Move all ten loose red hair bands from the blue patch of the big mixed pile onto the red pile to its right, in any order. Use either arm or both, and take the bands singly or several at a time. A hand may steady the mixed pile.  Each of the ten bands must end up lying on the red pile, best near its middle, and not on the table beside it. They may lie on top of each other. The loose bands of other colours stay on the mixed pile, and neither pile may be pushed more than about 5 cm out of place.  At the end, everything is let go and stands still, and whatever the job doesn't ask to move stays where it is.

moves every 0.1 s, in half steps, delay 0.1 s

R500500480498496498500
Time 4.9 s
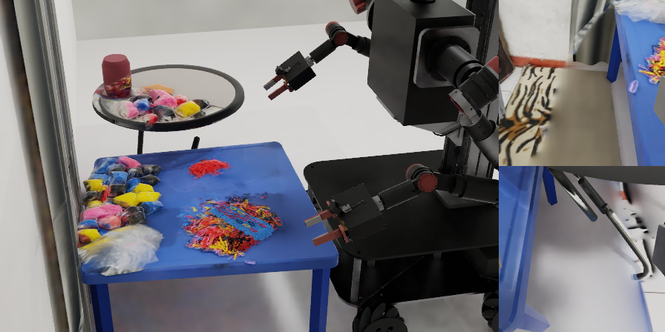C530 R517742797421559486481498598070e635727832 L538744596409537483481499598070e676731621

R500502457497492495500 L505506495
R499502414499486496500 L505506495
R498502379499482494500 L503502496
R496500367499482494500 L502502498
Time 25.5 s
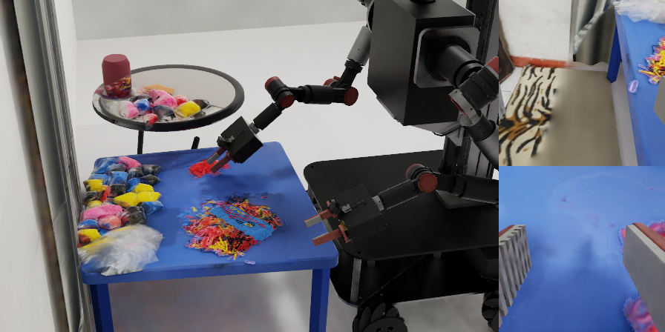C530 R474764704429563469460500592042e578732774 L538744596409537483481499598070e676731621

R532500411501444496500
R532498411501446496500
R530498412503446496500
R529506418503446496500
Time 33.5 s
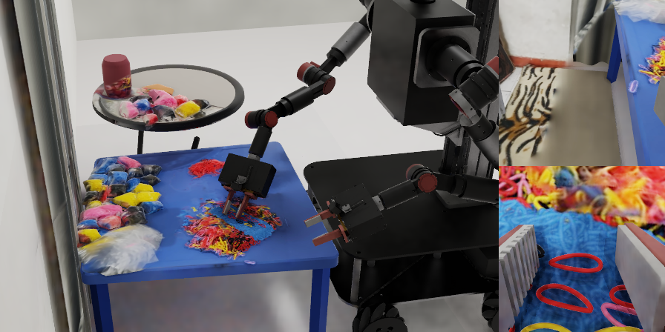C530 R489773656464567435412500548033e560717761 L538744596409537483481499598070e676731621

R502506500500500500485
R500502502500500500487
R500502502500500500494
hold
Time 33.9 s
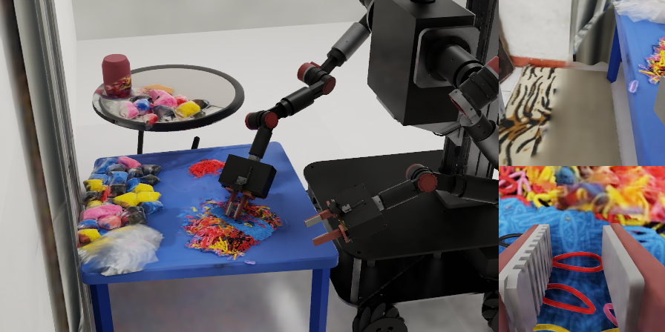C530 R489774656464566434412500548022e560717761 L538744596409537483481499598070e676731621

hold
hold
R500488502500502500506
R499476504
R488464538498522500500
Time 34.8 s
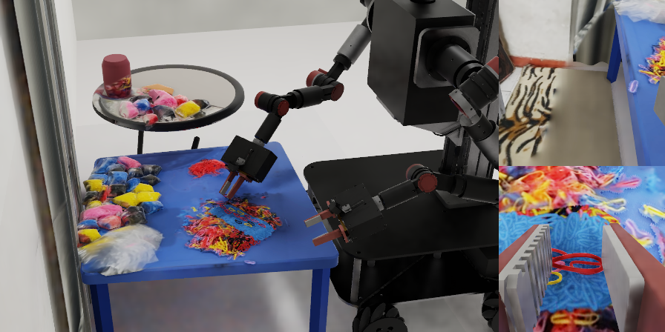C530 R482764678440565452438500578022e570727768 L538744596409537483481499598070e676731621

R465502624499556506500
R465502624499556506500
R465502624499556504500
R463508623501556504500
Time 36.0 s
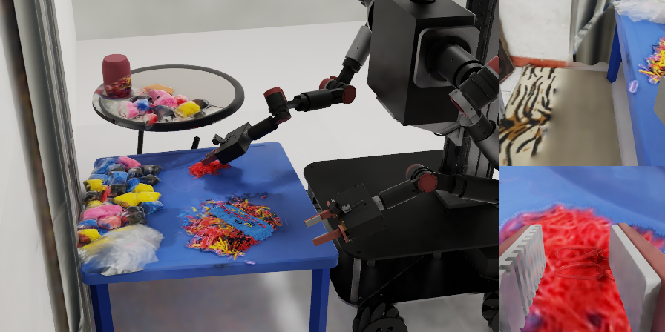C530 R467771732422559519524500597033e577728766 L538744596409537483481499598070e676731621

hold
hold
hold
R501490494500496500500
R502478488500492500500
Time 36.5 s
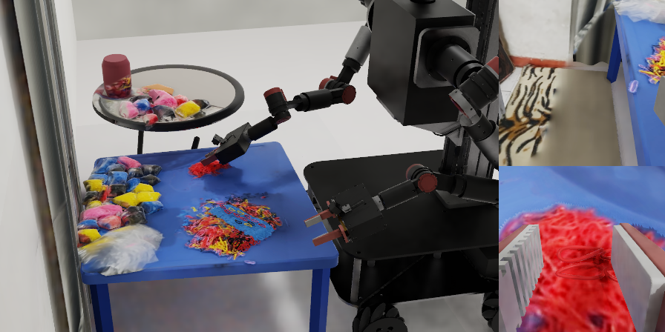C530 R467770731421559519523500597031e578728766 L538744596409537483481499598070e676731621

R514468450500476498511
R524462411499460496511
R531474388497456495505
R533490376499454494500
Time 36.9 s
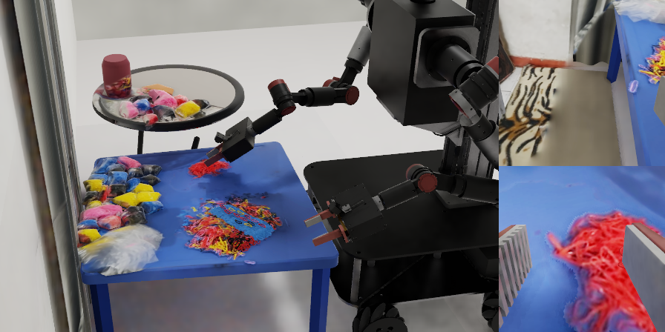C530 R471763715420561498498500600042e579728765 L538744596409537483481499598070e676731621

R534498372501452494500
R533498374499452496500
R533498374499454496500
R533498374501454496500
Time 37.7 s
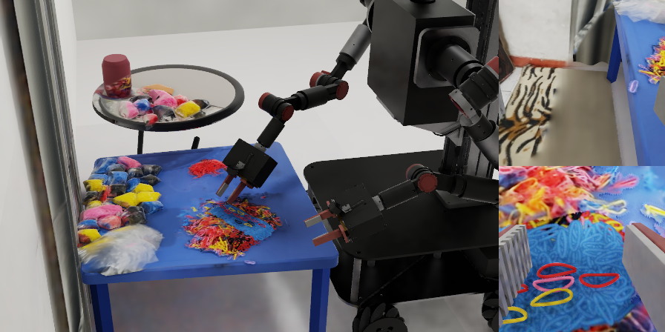C530 R484766664443566451435500576042e570721759 L538744596409537483481499598070e676731621

R502524488
R501516496
R500506500
hold
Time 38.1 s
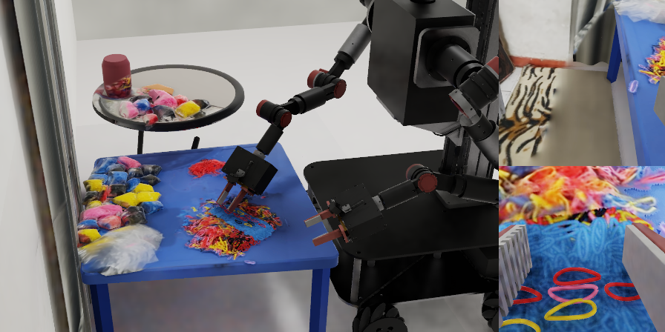C530 R484770663444567450433499574042e568719758 L538744596409537483481499598070e676731621

hold
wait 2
R500506500500500500493
R500512500500500500493
R500514500
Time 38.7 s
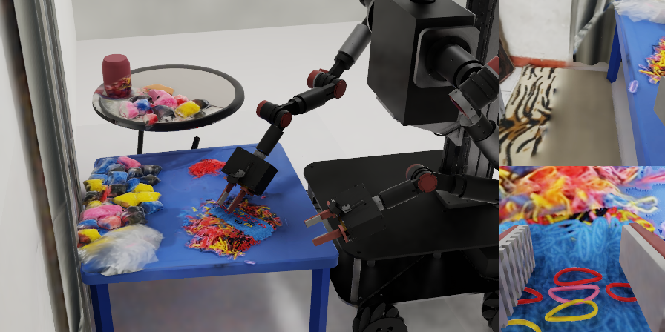C530 R484771663444567450433499574037e568719758 L538744596409537483481499598070e676731621

R500512500
R500510500
R502508500
R505506503498496500493
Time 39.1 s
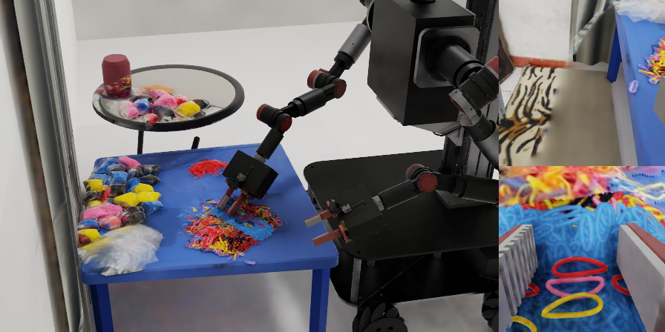C530 R485773663444567450433499574036e568720758 L538744596409537483481499598070e676731621

R507504505498494500493
R505504507500498498485
R502502502500500498487
R500500500500500500493
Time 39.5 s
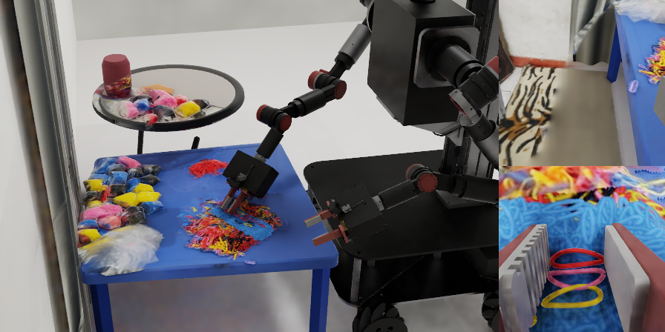C530 R486773664446566448431500572022e569721760 L538744596409537483481499598070e676731621

hold
hold
hold
R500500500500500500514
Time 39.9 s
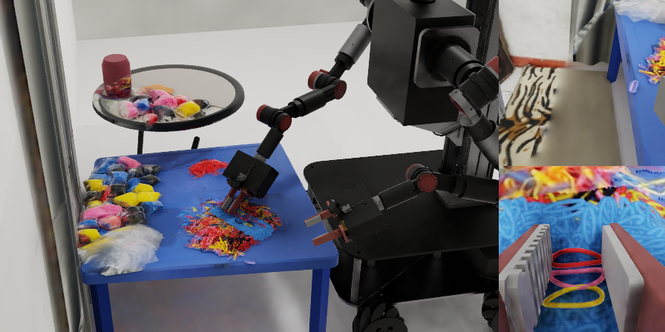C530 R486773663446566448431500572022e569721760 L538744596409537483481499598070e676731621

R500500500500500500507
R496500497
R495498495
R496500497
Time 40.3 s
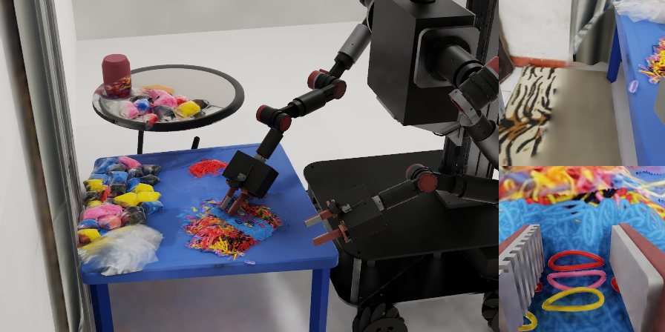C530 R485774663446566448431500572030e568721759 L538744596409537483481499598070e676731621

R498502500
R500502500502500500488
R500502500502500500488
R500500500500500500494
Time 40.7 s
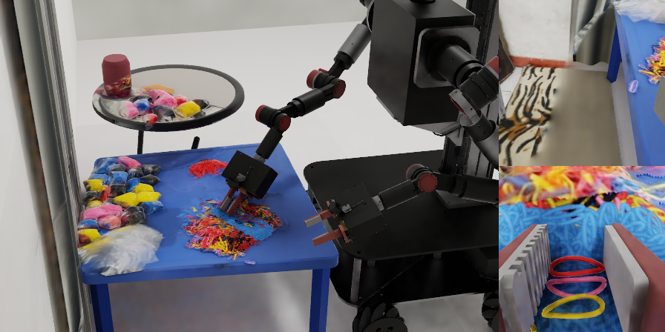C530 R485774663446566448431500572023e568720759 L538744596409537483481499598070e676731621

hold
hold
hold
R500500500500500500506
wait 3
R500494500
R500486500
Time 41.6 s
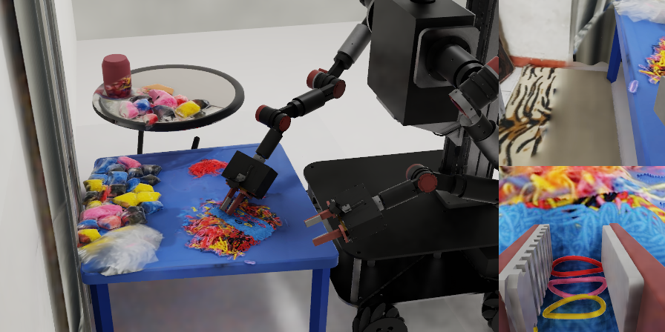C530 R485773663446567449431500572022e568720759 L538744596409537483481499598070e676731621

R499480504
R499474506
R499486504
hold
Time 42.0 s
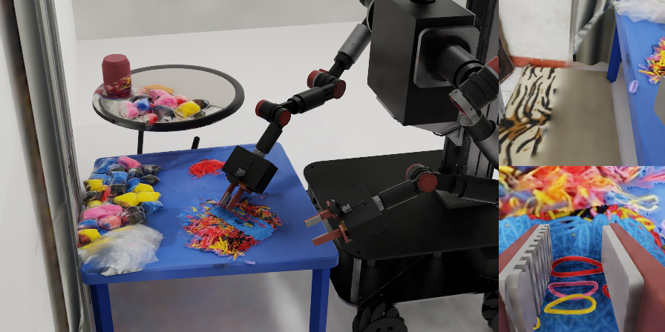C530 R485769664446566449431500573022e568720759 L538744596409537483481499598070e676731621

hold
hold
R500492502
R499484504
R493478537498518502500
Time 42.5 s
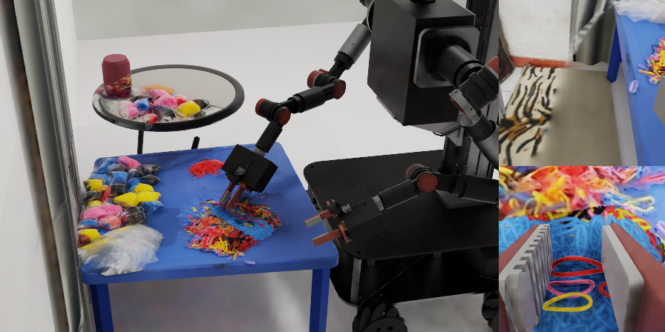C530 R485768664446567449431500573022e570722760 L538744596409537483481499598070e676731621

R486474569497534504500
R483488596499538504500
R479500616499542504500
R478506622499544504500
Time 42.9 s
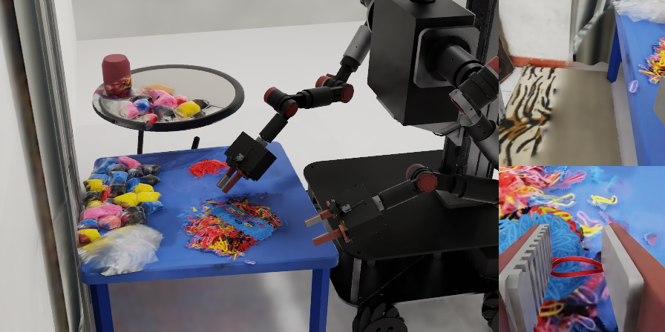C530 R481764684431564466455500589022e577727763 L538744596409537483481499598070e676731621

R478502620499544504500
R478502620499544504500
R478502620499544504500
R478510620501544504500
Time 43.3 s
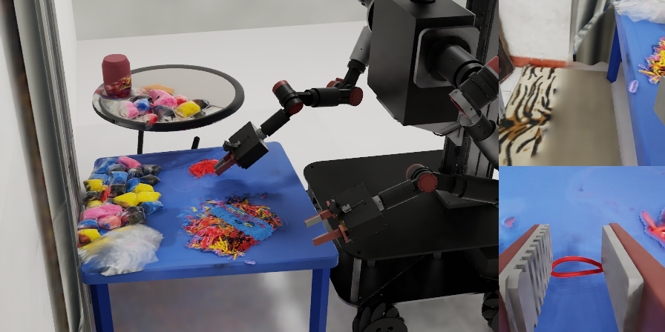C530 R476764711422562490488500599022e583731767 L538744596409537483481499598070e676731621

R478518620501544504500
R481526606501540504500
R484532591503538505500
R490524551504522503500
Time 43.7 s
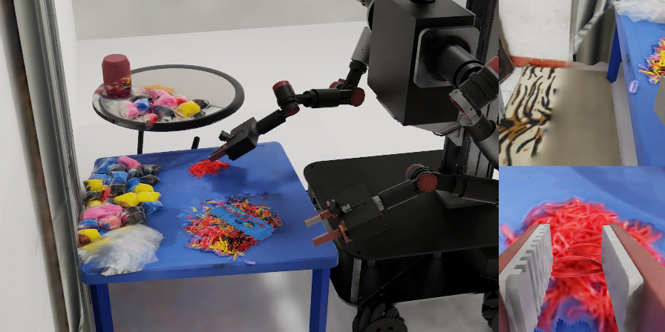C530 R472769732420559513517501599022e585732768 L538744596409537483481499598070e676731621

R495512517502506500500
R499508504500502500514
R500502500500500500508
hold
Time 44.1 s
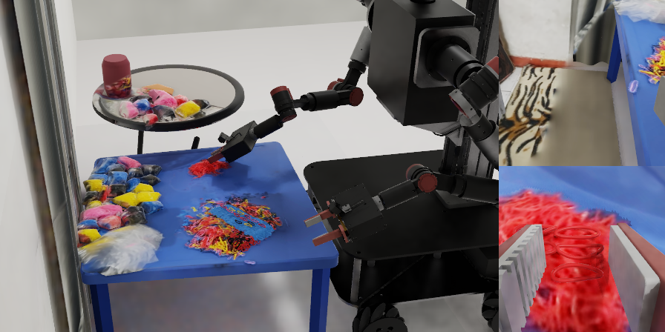C530 R471772737422559520524499597032e584731768 L538744596409537483481499598070e676731621

hold
hold
hold
R501488494
R502478488498496500500
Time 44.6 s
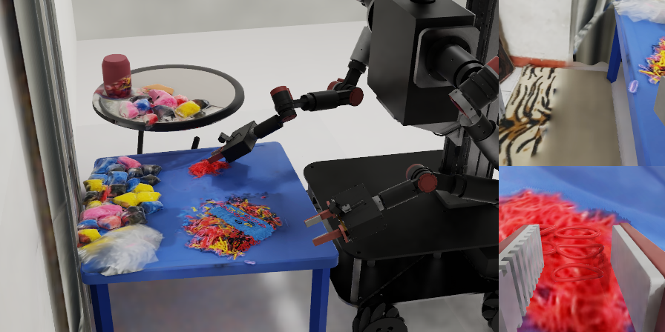C530 R471772737422559520524499597031e584731768 L538744596409537483481499598070e676731621

R506466450498484498511
R511456413499474496511
R516468389499470496505
R518484377499470496500
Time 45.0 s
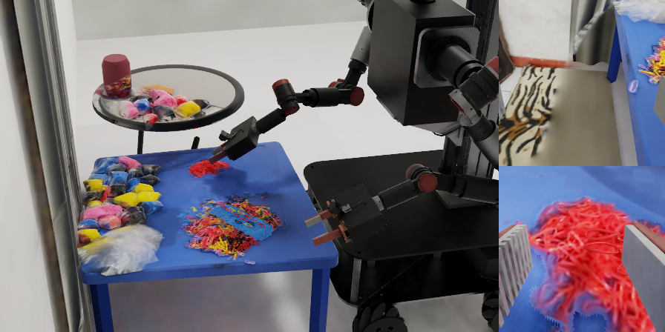C530 R473764721421561506507500600041e583729764 L538744596409537483481499598070e676731621

R519492375499468496500
R519496375499468496500
R519498375499470496500
R519498375501468494500
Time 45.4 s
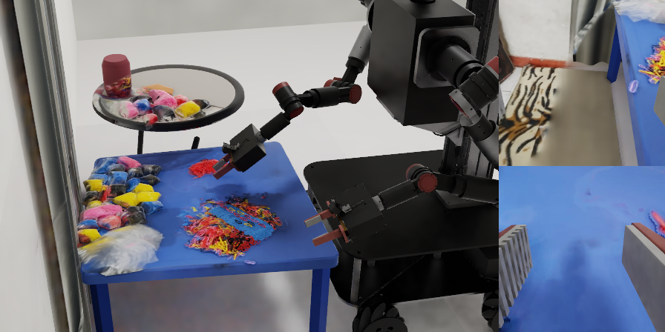C530 R477764693424564487483500599041e579723757 L538744596409537483481499598070e676731621

R515504383501468496500
R516512391501470496500
R509522433501480496500
R502526470500490500500
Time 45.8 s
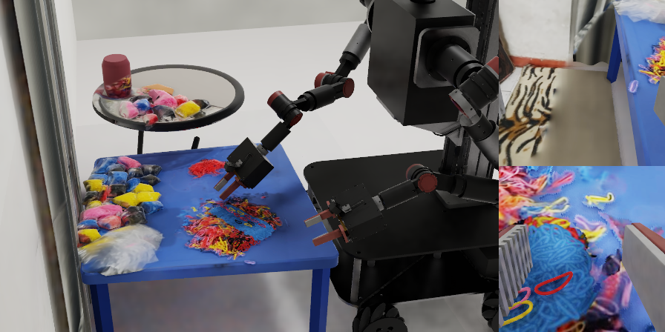C530 R480766670431566471462501593041e573716752 L538744596409537483481499598070e676731621

R502524490
R500514498
R500506500
hold
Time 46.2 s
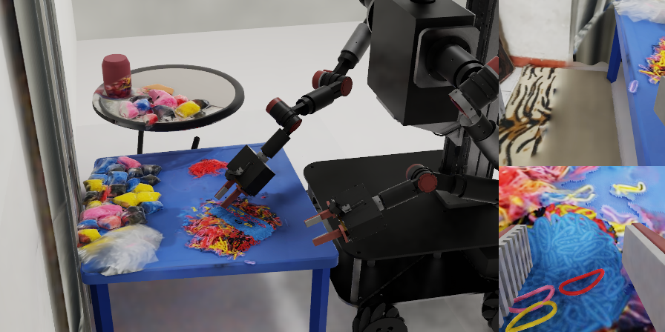C530 R481770669431566470460500592041e572715751 L538744596409537483481499598070e676731621

Re491500504
Re491500504
hold
hold
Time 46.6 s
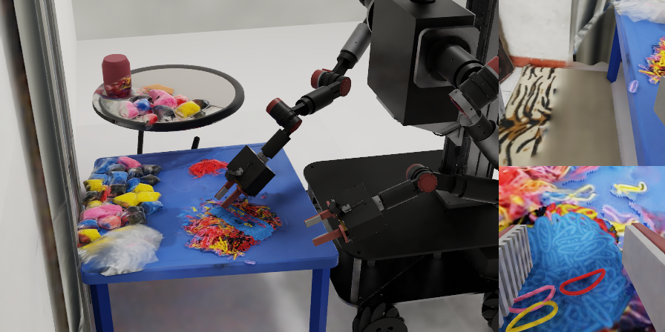C530 R481770670431566471460500592041e571715751 L538744596409537483481499598070e676731621

hold
hold
hold
hold
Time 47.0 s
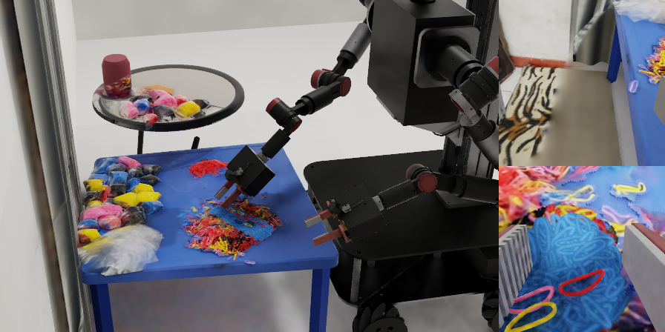C530 R481770669431566470460500592041e571715751 L538744596409537483481499598070e676731621

hold
R500506502500500498491
R501512506500500498491
R499514504500500500495
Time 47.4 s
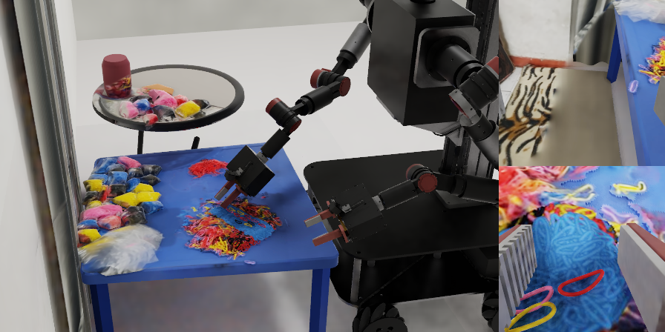C530 R481770670432567471460500592036e571715752 L538744596409537483481499598070e676731621

R500516500
R502512500
R502506500
R504504499500476500500
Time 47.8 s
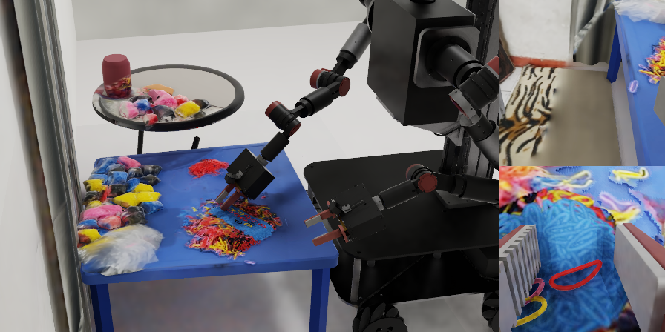C530 R481773670432567471460500592034e570717754 L538744596409537483481499598070e676731621

R506502499500450500500
R507506507496456497500
R505504505496464497500
R504504503498482498485
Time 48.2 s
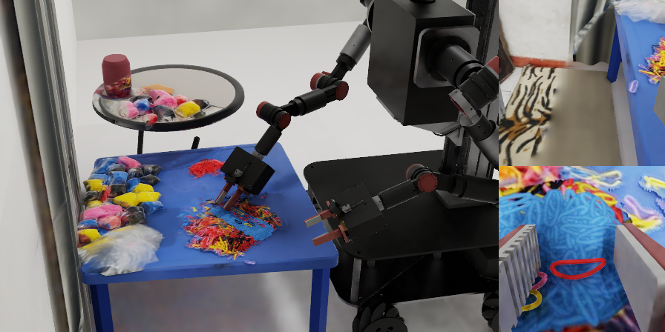C530 R482773670446566449431500573034e570723761 L538744596409537483481499598070e676731621

R499502504498498500485
R500500500500500500493e493502507
Re493500507
hold
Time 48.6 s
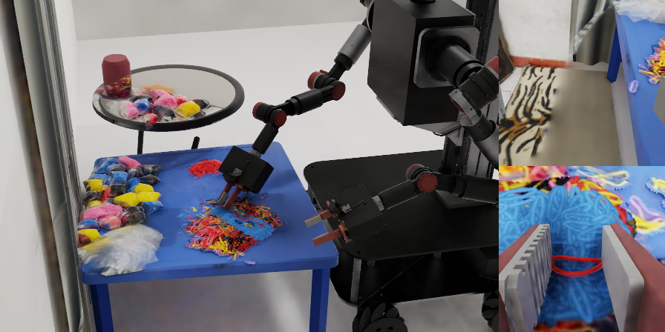C530 R482773670446566448430500572022e568724764 L538744596409537483481499598070e676731621

hold
R500500500500500500506
hold
R500488502
R499478504500502502500
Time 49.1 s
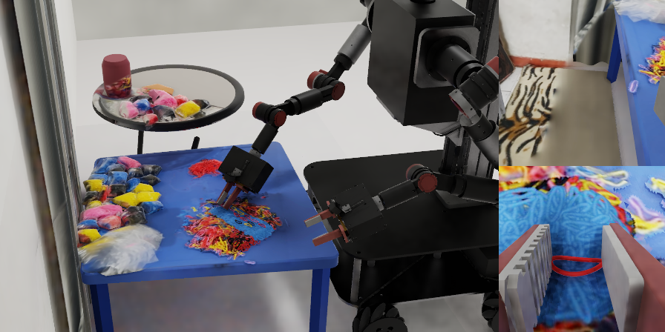C530 R483773670447567448430500572022e569724764 L538744596409537483481499598070e676731621

R490464539499522504500
R484456572499540504500
R480470598499546504500
R477484616497552504500
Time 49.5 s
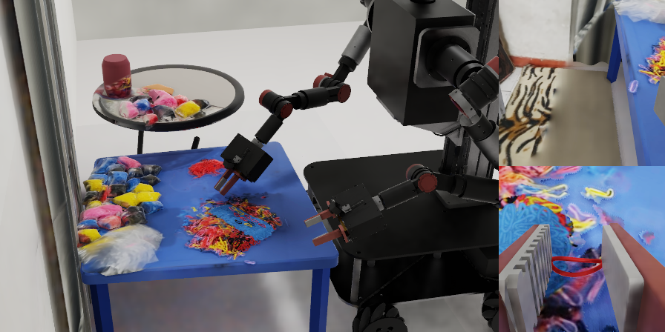C530 R479765684433564463451500587022e575727765 L538744596409537483481499598070e676731621

R476496622499554506500
R476500622501552506500
R476508620501552506500
R474512621501552506500
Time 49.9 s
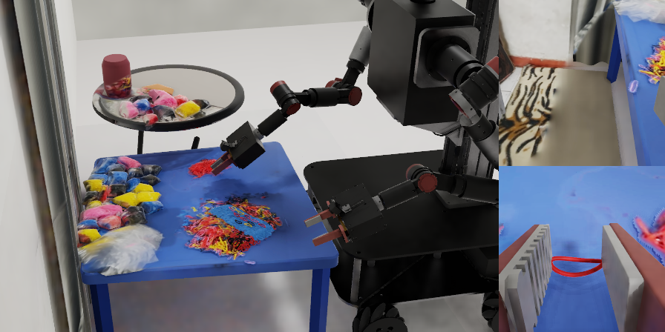C530 R473765712421561493491500600022e582729766 L538744596409537483481499598070e676731621

R477520606501550504500
R482528590501546504500
R490520551501526504500
R495512517502510502500
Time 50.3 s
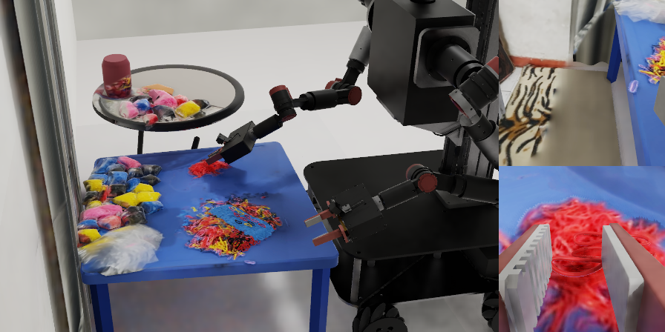C530 R470770731421559519523500597022e581729765 L538744596409537483481499598070e676731621

R497506504500504500514
R498502500500500500508
hold
hold
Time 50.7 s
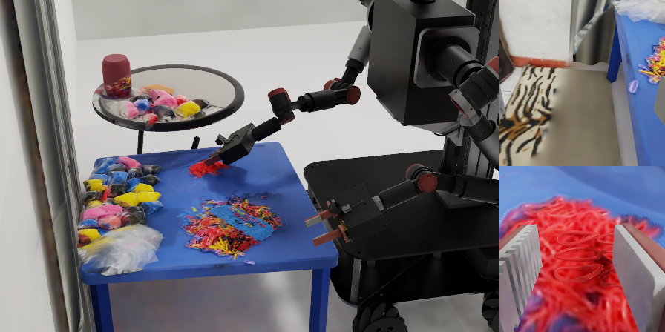C530 R469771731421558520524500597031e581728764 L538744596409537483481499598070e676731621

hold
hold
R503488495500496500500
R504478489500492500500
R513468454500472498511
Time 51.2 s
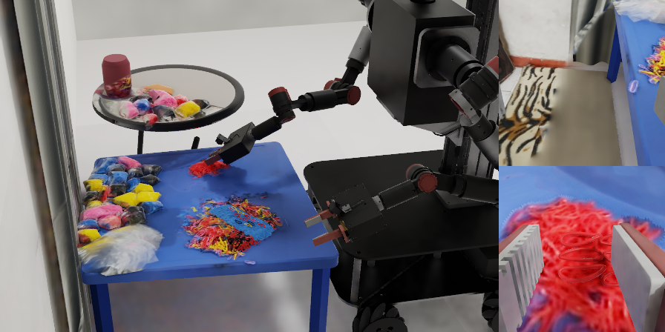C530 R469769730421558518522500597031e581729765 L538744596409537483481499598070e676731621

R524460423499452496511
R531476404497446495505
R535492395499444496500
R538498391499444496500
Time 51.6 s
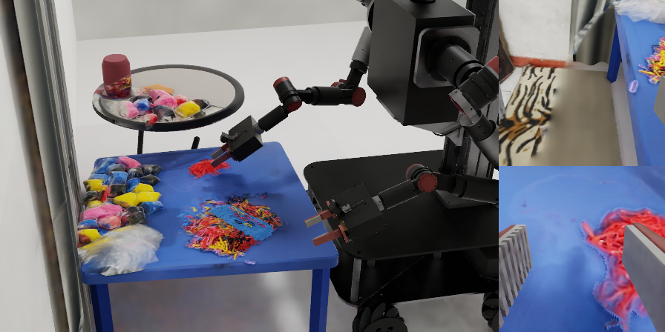C530 R476763710423562485481499598042e584731768 L538744596409537483481499598070e676731621

R536498393499444496500
R534500391501444496500
R534500391501444496500
R536498393501444496500
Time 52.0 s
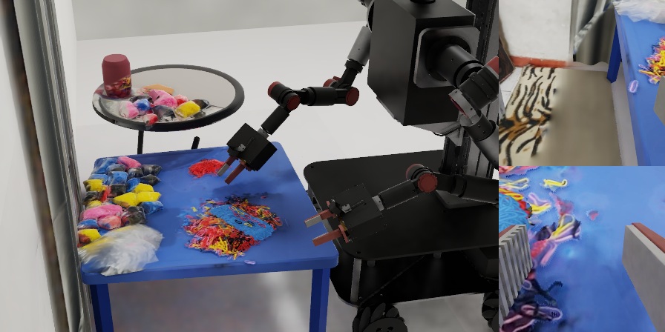C530 R484763685438564454440500580042e577730770 L538744596409537483481499598070e676731621

R534496393503444496500
R530504400503444496500
R529512408503446496500
R520524443501466496500
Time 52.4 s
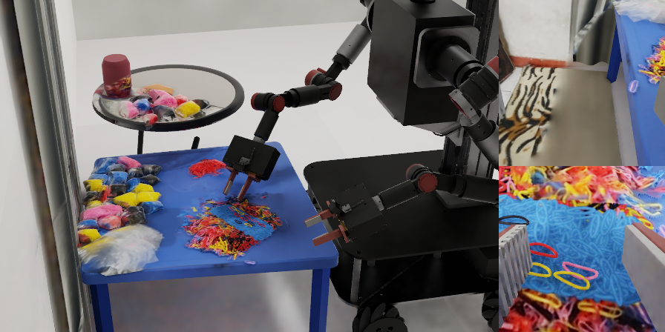C530 R492766663465567435412499547042e565724768 L538744596409537483481499598070e676731621

R506526473498486500500
R504522491500494500500
R500514500
R500506498
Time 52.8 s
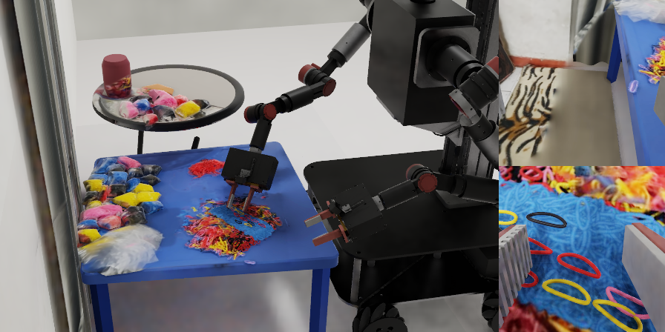C530 R493770660470567432409500541042e561721766 L538744596409537483481499598070e676731621

hold
hold
hold
hold
R498506502500506500490
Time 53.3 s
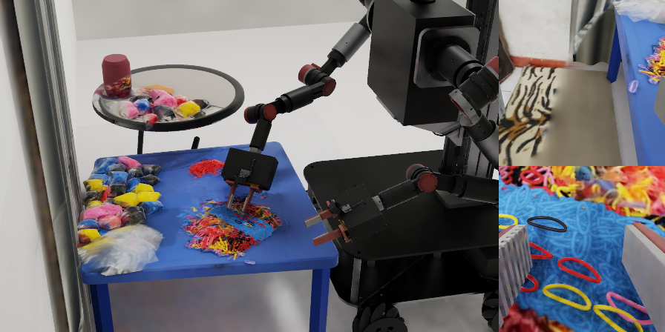C530 R493770660470567432409500541042e561721765 L538744596409537483481499598070e676731621

R496514501500512500490
R500516500500506500495
R500514500
R500510502
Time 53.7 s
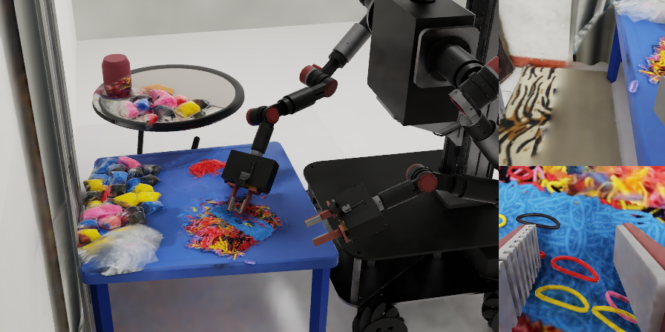C530 R492773660466567433411500545033e563721765 L538744596409537483481499598070e676731621

R502506502
R502504502500526500500
R500502502500552500500
R504502501502546502500
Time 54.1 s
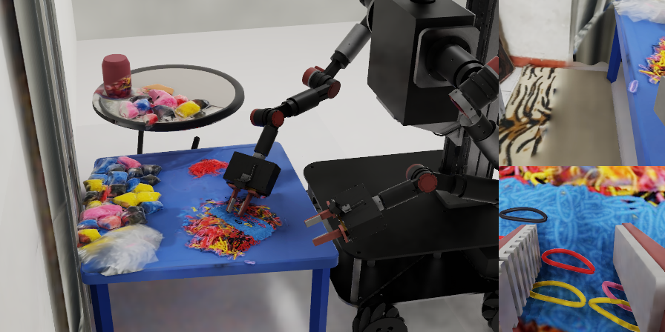C530 R491773660454566441422501563033e566722763 L538744596409537483481499598070e676731621

R504500499502536502500
R502500498502518502485
R502502498502502500485
R500502500500500500493
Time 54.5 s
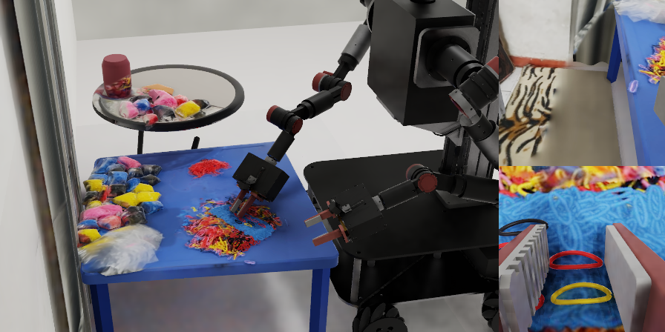C530 R492773660444566450433500574022e573721758 L538744596409537483481499598070e676731621

hold
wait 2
R500500500500500500506
R500488502
R499476504500502500500
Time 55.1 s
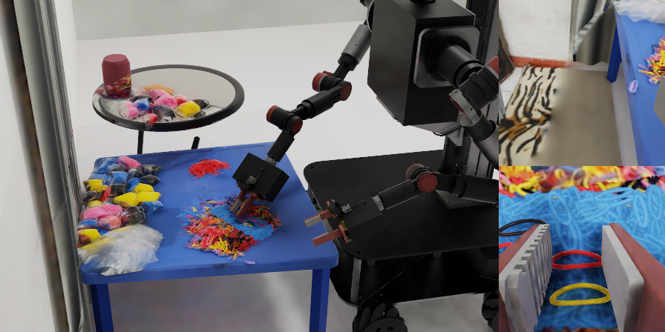C530 R492773660445566450433500574022e573722758 L538744596409537483481499598070e676731621

R489464535500516500500
R479454563500526502500
R470468588499532504500
R465484603497536504500
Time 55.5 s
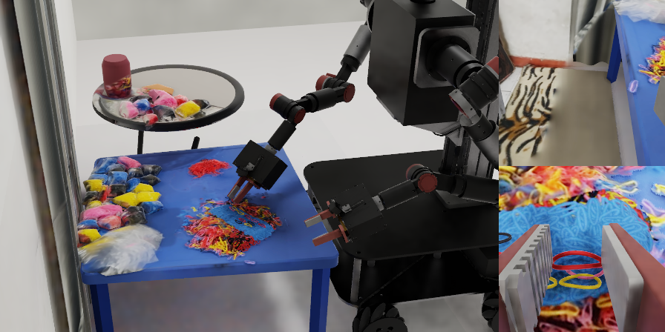C530 R488765672436565460447500585022e577725760 L538744596409537483481499598070e676731621

R464496609499536504500
R464500609499536504500
R466502609499536504500
R466502609499536504500
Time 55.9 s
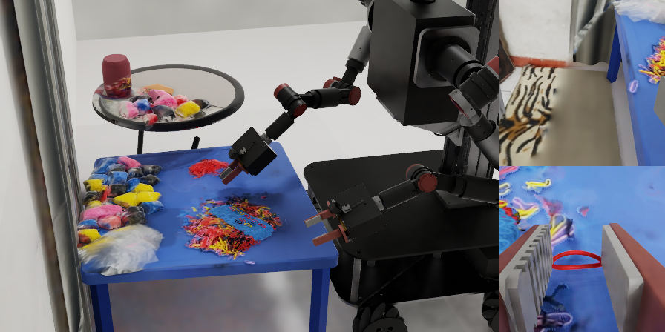C530 R480764696425563479473500596022e582729765 L538744596409537483481499598070e676731621

R464500609499538504500
R464500607501538504500
R464506607501536504500
R464512607501536504500
